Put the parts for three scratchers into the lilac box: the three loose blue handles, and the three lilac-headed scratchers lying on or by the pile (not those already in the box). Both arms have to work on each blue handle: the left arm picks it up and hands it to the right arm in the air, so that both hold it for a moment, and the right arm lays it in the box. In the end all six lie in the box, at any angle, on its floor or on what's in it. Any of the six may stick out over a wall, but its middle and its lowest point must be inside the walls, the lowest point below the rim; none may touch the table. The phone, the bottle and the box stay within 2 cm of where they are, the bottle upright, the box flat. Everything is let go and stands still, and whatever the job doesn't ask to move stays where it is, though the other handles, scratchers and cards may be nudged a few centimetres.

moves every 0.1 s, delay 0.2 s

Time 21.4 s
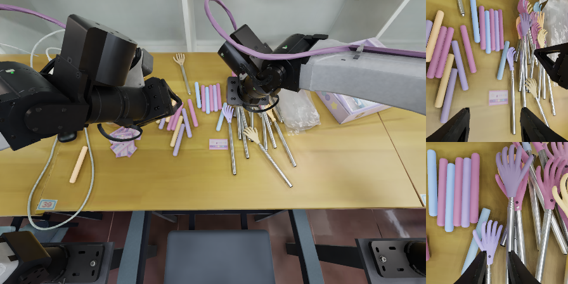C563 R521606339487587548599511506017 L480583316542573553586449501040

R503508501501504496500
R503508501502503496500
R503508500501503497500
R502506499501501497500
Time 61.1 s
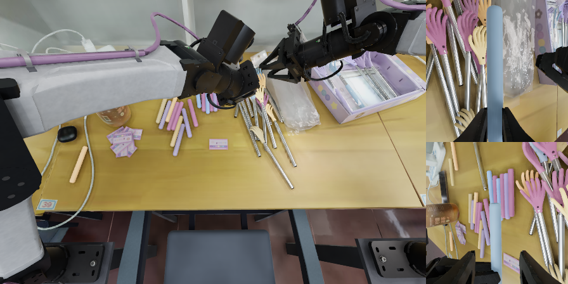C563 R537588347431567526569572498036 L529595336559570540576435502011

L499505499
L499505499
R491507504500498499500 L499505499
R482514508499497498500 L499504499
R475521511498496498500 L499504499
R474530512496496497500 L499504500
R483534508495497496500 L499503500
R490530505495498496500 L500503499
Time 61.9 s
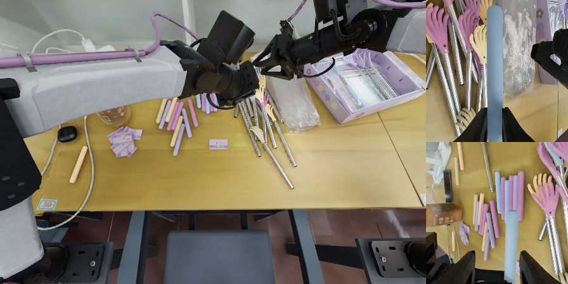C563 R531588349429566525569573502036 L529595336559570540576435502011

R496520504497499497500 L500503500
R498513504 L500503500
R499512504 L500503500
R499512503 L500503500
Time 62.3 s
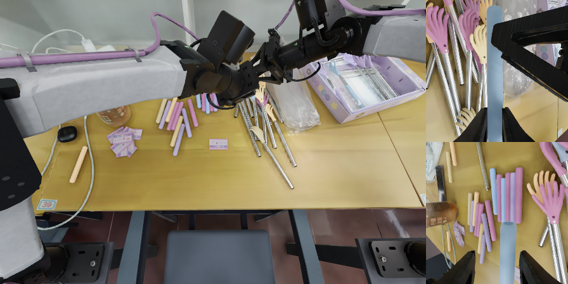C563 R528593350430568522570572501036 L529595336559570540576435502011

R499512503498499498465 L500503500
R499512503498499498465 L500503500
R496507502499498500486 L501503498
R496504500500498501490 L502501498
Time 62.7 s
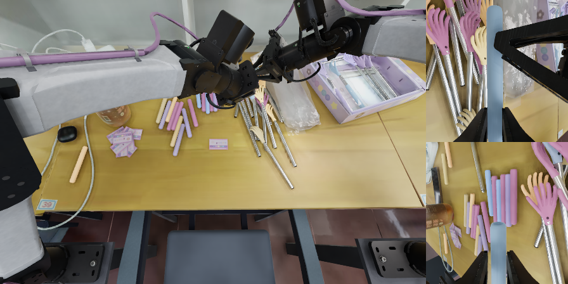C563 R529595350432570522571570499013 L528595337558570540576435502011

R498503500500499501490 L502501498
R498503499500499501490 L502501498
R498503499 L502501498
R498503500 L502501499
R498503500 L502501499
R499502499 L503500499
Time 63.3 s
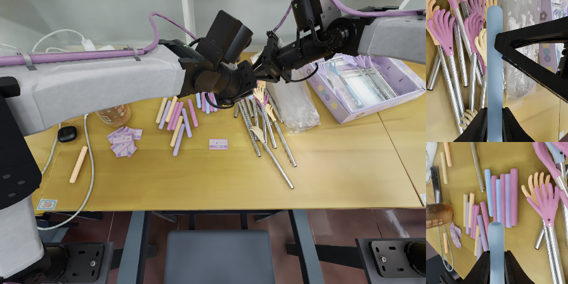C563 R528596351431569521571570500011 L527596337558571541577436503011

R499502499 L503500498501501500530
L503499498501501499530
L503500499501501500522
R503503499 L498501501
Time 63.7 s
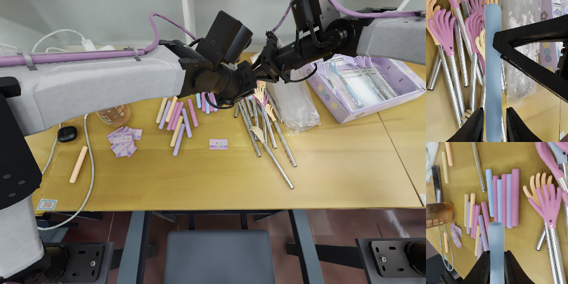C563 R527596351430568521570571501011 L528596337558571540576436503028

R505504499498501498490 L495502503
R505503499 L495502503
R505503499 L485496499500498505500
R505503500 L475490495500498508500
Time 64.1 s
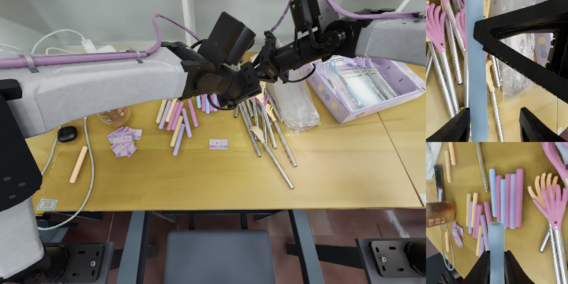C563 R527595351430568521570572502011 L530595336560570540576435501039

R527501503499501497490 L465492495500497516500
R549500506500500496490 L457489499501495523500
R572499510502499492490 L455494508502494531478
R587491514506498489490 L452502515503492539478
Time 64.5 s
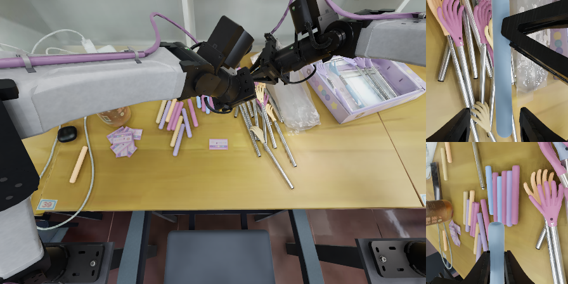C563 R529598350431570519571570501011 L525598334552576538582443502039

R589482516510495485490 L444520519502492540488
R584480513512491482490 L432544516499492542500
R583483513513489479490 L424552510496493536500
R584486516513488477490 L427542513498494527500
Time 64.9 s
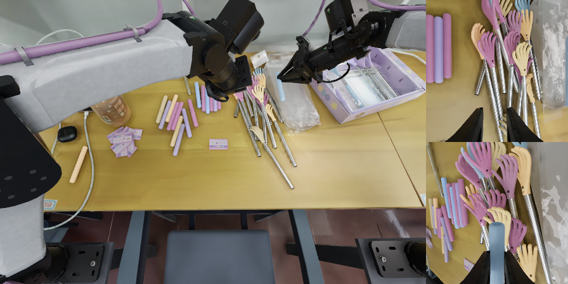C563 R556603356440578520579561499011 L516597340527585545594467504018

R588490517512488475490 L441527511499496516500
R589495518511489474490 L457515509501498509500
R589503516509489473490 L478499507503500503500
R590510515507489473490 L491488506505500501500
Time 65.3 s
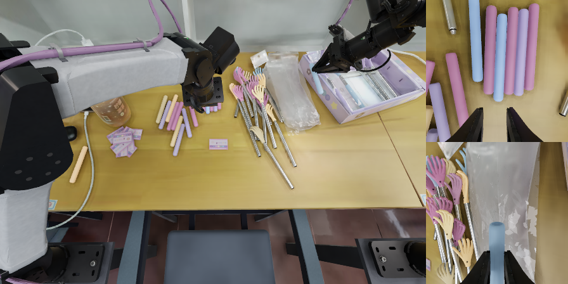C563 R583600362455586525589543513011 L495614342501592540599494510018

R590510515506490473490 L498480506505500499500
R590506518507490473490 L498479505505499499500
R582508517506490475490 L497479503504499500500
R573512516505491477490 L497480502504499500500
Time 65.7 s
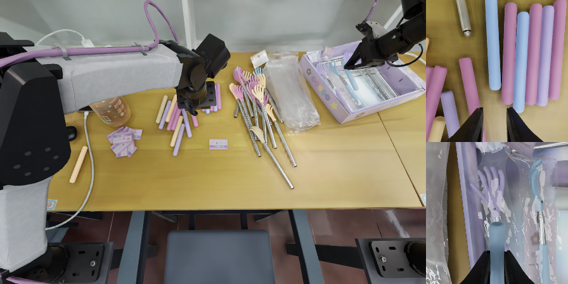C563 R611603368474592529595519523011 L492617343500592540599496510018

R553524511500492483490 L496482502503499500500
R539534509497494488490 L496487501
R522538508495496493490 L497496499
R512539505494498496490 L498502498
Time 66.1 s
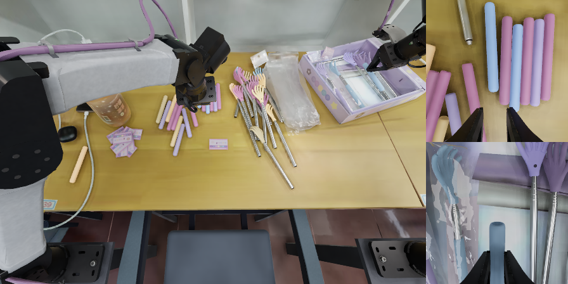C563 R631610371490595529595501531011 L492613345501590543599494510018

R508530504496499497490 L499504498
R507520504497500498490 L499503499
R507508506 L500502500
R506509504 L500502500
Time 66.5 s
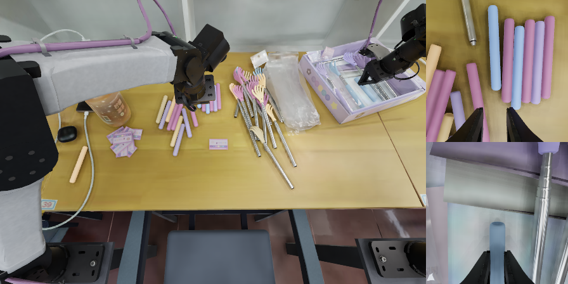C563 R634624371491597521594501534011 L491612344500590543599495510018

R505509502 L501502500
R505509501 L501502500
R505509501 L501502500
R505509501 L500502501
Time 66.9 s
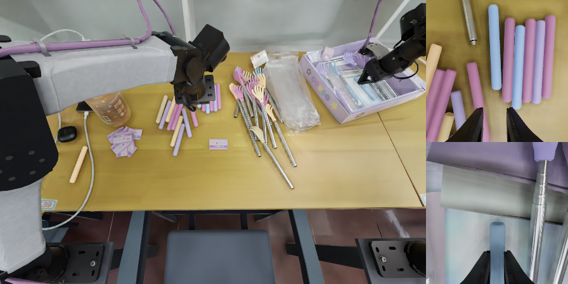C563 R634624372491597522594501534011 L491612344500590543599495510018

R505509501499501499514 L501502501
R505509501499501499509 L501502500
R505508501499501499507 L501502500
R504501500
R503501499
R503501499
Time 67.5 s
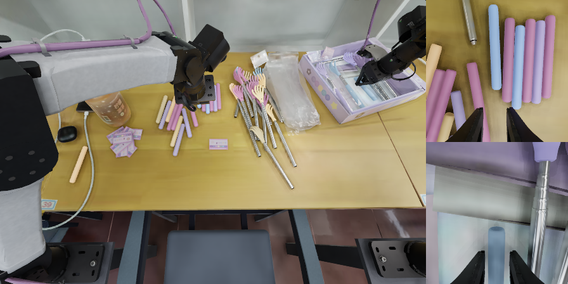C563 R635626373492597522594500534020 L491612344500590543599495510018

R503501499
R502501498
R502501498
R502501498
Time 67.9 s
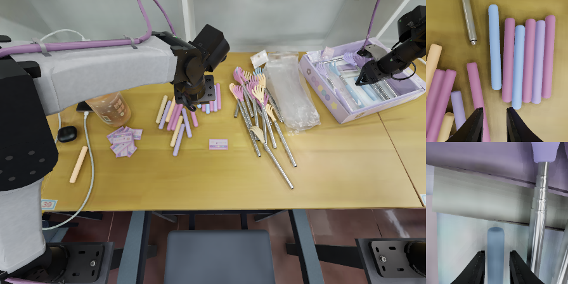C563 R635626373492597522594500534020 L491612344500590543599495510018

R502501498
R502501498
R502501498
R502501498
R502501498
R502501498
R502501498
R501501498
R501501498
R501501498
R501487498502501499500 L500510500499500501488
R501472498504501499500 L500519500497500502488
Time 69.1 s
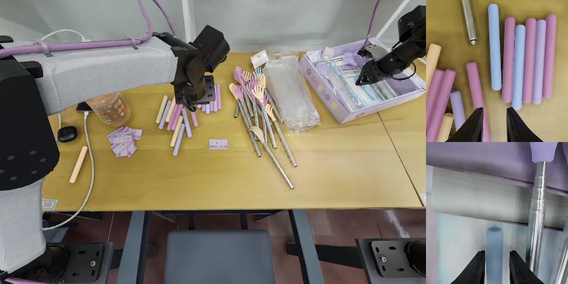C563 R635626373492597522594500534020 L491612344500590543599495510018

R501454499508501498500 L500528499496500504500
R501436500511500498500 L499532499495500504500
R496424504514499498500 L499527499496500504500
R491413511517498499500 L499522500497500503500
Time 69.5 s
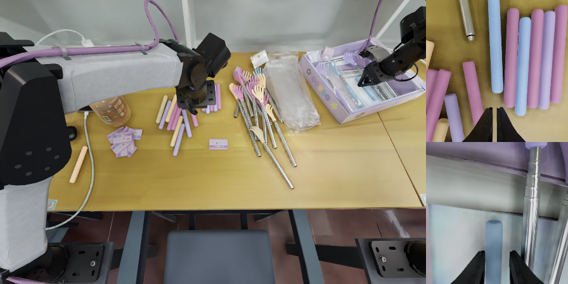C563 R637626371494598521594498533020 L491618344498592540599498510003

R488422512516497500500 L501513500
R487436510513497501500 L500508501499500501500
R486453508510497502500 L500503501
R486460508509497502500
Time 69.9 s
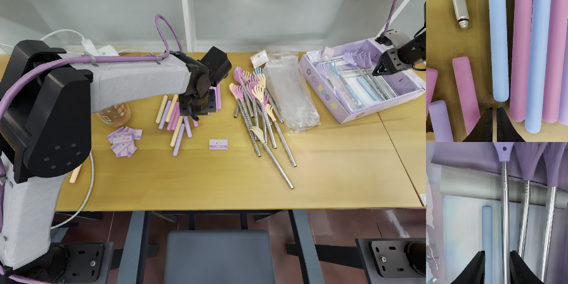C563 R639612371498596529595492531020 L491626344495593537599502510003

R486460509510497502500
R486460510510497502500
R486460510510497502500
R486460510510497502500
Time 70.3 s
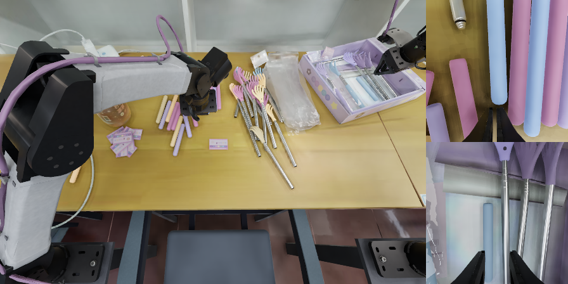C563 R639611371498596529595493531020 L491627344495593537599502510003

R489463509509498502500 L499501499499500501523
R490471508507498502500 L499501499499500501523
R491483506504498502500 L499501498499500501512
R492496502 L498501498
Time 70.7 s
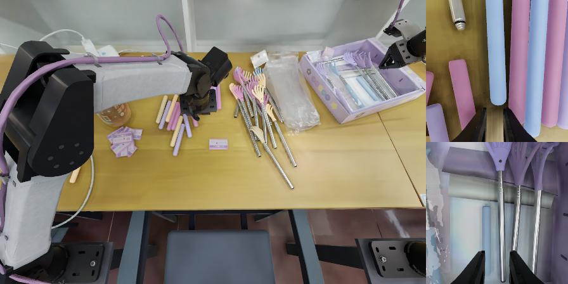C563 R639604372498594534595490531020 L492626344495593537599501510019

R495504499 L498501498
R498505498 L498501499
R500505499
R501505500
